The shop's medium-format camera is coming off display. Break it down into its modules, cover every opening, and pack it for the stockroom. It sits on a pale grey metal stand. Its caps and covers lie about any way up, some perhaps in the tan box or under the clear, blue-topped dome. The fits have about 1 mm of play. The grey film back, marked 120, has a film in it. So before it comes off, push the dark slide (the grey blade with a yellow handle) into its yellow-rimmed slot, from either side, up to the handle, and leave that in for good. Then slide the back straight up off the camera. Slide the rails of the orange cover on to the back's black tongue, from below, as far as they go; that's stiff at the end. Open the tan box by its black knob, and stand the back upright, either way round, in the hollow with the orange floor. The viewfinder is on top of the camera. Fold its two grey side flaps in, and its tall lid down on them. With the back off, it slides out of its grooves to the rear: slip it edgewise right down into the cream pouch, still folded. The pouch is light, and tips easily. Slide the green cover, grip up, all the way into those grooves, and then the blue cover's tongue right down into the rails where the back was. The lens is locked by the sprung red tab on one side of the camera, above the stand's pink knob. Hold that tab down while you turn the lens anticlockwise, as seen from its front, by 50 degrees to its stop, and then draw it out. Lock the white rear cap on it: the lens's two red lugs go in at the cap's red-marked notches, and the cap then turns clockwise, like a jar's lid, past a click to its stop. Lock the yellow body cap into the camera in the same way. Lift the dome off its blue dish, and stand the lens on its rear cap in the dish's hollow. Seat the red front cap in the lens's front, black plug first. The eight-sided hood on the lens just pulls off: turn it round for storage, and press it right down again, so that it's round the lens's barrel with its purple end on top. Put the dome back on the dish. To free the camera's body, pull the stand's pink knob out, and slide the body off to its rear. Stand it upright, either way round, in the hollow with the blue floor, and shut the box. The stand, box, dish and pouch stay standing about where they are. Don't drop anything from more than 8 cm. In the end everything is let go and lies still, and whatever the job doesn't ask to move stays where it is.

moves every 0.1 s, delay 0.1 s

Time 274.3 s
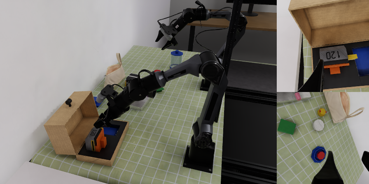C531 R529629589442579522449444565056 L468651445431569521536507593080

R482508483516480492506 L532483515494513498500
R482508482516480492500 L532485513493512498500
R482507481516480492505 L532487510492511498500
R482508481517480493500 L531488509492511498500
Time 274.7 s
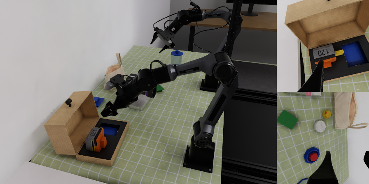C531 R522631582444580522432440542063 L476643450432569526546513588080

R482508480517480493506 L530490506493509498500
R482508479517480493505 L530491504493508498500
R483508478517480493506 L528492503493508498500
R484508477517480493500 L527494502493507497500
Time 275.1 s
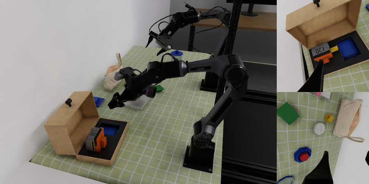C531 R516632575444579524421440515070 L484636451432569527554521582080

R484509476517480494506 L526495501493507497500
R485509475517480494500 L524495500493506498500
R485509474517480495506 L522495499494505499500
R486509473517480495500 L521496498494505499500
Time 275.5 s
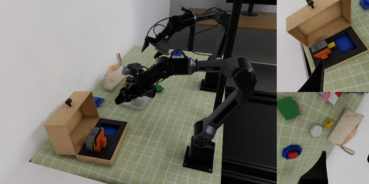C531 R510635566444579525418445487077 L491633451433570527558526577080

R486509472517480495500 L519497498495504498500
R487509472517480495500 L518499498495504498500
R488510471518480495500 L517500498495504498500
R488510470518480495500 L516499498495504498500
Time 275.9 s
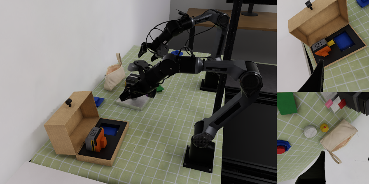C531 R506637557442577526420452463080 L495630451433569526560530574080

R489510469518480496500 L514501498496503498500
R490510468518480496500 L513501498496503498500
R492510467518481497500 L511501498496503498500
R492510467518481497500 L511502499496502498500
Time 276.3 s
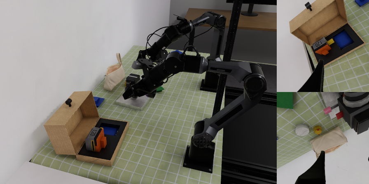C531 R502640545439575526431466435080 L499628450433569526561533572080

R494510468518482497500 L509503499497502497500
R495509472516483498500 L508503499498501497500
R496508476513486498500 L506504498498501497500
R498506485509491499500 L506504499498501497500
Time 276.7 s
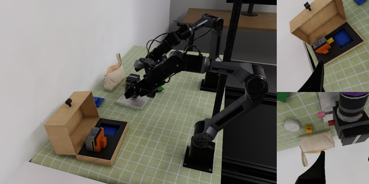C531 R501643534435572526446480419080 L500628450433570526562534570080

R498505487508493499500 L505504499498501498500
R499505487507494499500 L505504499498501498500
R499505487507494499500 L505504499499501497500
R500505488507494499500 L504504500499501497500
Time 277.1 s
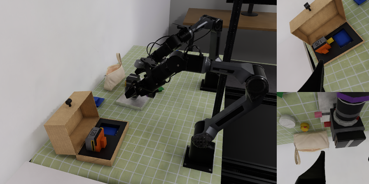C531 R500644529434570525452486413080 L501628450433569526562534570080

R500505489507494499500 L504504499498501497500
R499505490506494499500 L504504500499501497500
R499505490506494499500 L504505499499500497500
R499504492505496500500 L504505499499501497500
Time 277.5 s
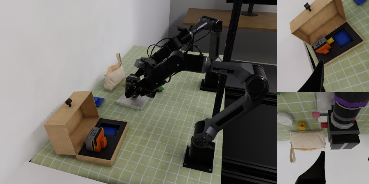C531 R500645526433570525457491410080 L501627450433569526563535570080

R500503493504497500500 L504505499499501497500
R500503495503498500500 L504505499499501497500
R500502497 L505505500499500497500
R500503498 L504505500499500497500
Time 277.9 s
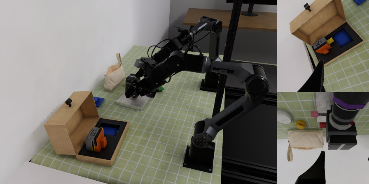C531 R500645525432569524460493409080 L501627450433569526563535569080

R500503498 L504505499499500497500
R500503498 L504505499499500497500
R500503498 L504505499499500497500
R500503498 L504505499499500497500
R500502498 L504505499499500497500
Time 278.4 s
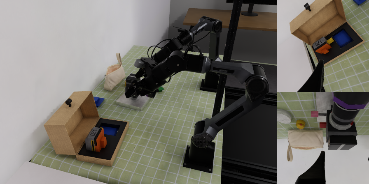C531 R500646524432569525460493409080 L501627450433569526563535570080

R500501498 L504505499499500497500
L504505499499500497500
L504505499499500497500
L504505499
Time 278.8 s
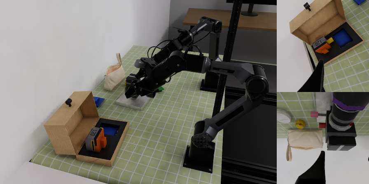C531 R500646524432569525461494408080 L501628450433570526563534570080

L503503499
L502502500
L501502500
hold
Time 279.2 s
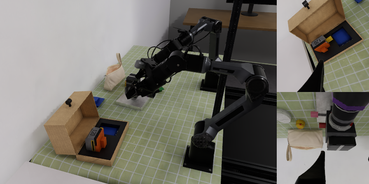C531 R500646524432569525461495408080 L502628450434571525563533570080

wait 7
R495507503
R490511505
R488514506500501500500
R489512506
R490510506
R491509505
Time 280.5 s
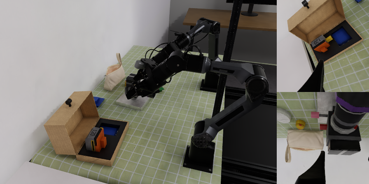C531 R497650525433569527461497408080 L502628450434571525563533570080

R491508505
R491508505
R492508505
R492508505
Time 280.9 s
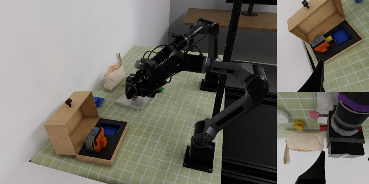C531 R495652526432569527461497408080 L502629450434571525563533570080

R493507504
R495505504
R497503503
R498502502
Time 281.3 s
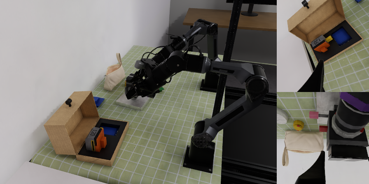C531 R494654527432569527461497408080 L502629450435571525563533570080

R498501502
R498502502
R498502502
R498501502
R498501502
R498501502
R498501502
R498501502
R499501502
R500501502
hold
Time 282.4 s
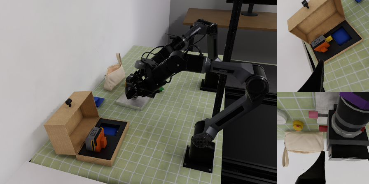C531 R493654527432569526460496408080 L502629450435571525563533570080

hold
hold
R501501501
hold
hold
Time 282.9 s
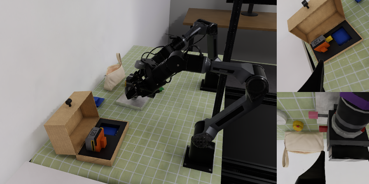C531 R493654527432569526460496409080 L502629450435571525563533570080

hold
R500500501500500500460
R500500501500500500460
R500500500500500500460
R501500500500500500460
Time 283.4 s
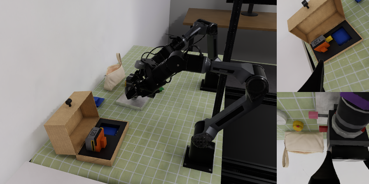C531 R493654527432569526460496409060 L502629450435571525563533570080

R500500500500500500460
R500500500500500500460
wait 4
R494500503
R488500505
R482499507
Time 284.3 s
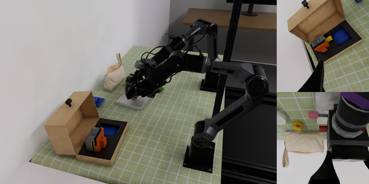C531 R492654528432569526460495409060 L502629450435571525563533570080

R479499508
R476499509
R473498510
R473495510
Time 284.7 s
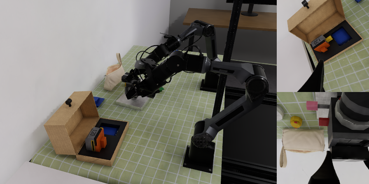C531 R486654531432569527459495409060 L502629450435571525563533570080

R474491509
R481487508496503501490
R487483508492508503490
R493486509487513504490
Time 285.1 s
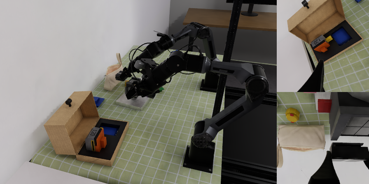C531 R478653534433569527458493410060 L502629450435571525563533570080

R496490511484516504490
R497493512482518504490
R497493513482519504490
R497491512481520505490
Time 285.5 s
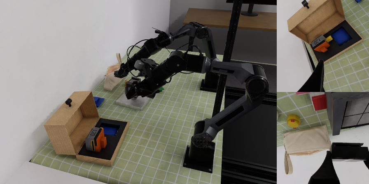C531 R476651539435571527443479420060 L502629450435571525563533570080

R497490512481520505490
R497490511481520506490
R497490511482519506490
R497490511482520506490
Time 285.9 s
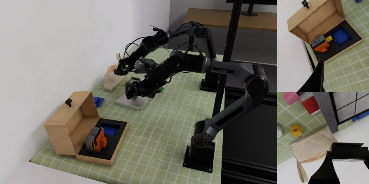C531 R475650545439574528429464440060 L502629450435571525563533570080

R497488511481520506490
R497487510481520506490
R497488510481520506490
R497487510481520507490
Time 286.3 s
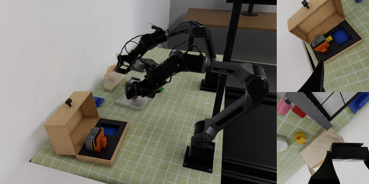C531 R475650550441576528420452464060 L502629450435571525563533570080

R497487510481520507490
R497487510482520507490
R496485509482519507490
R496485509481519507490
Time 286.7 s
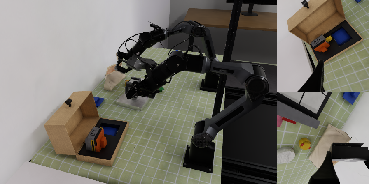C531 R474650556444578527418444492060 L502629450435571525563533570080

R497485510481520507490
R497485510481520507490
R496484509482520508490
R496484508482520508490
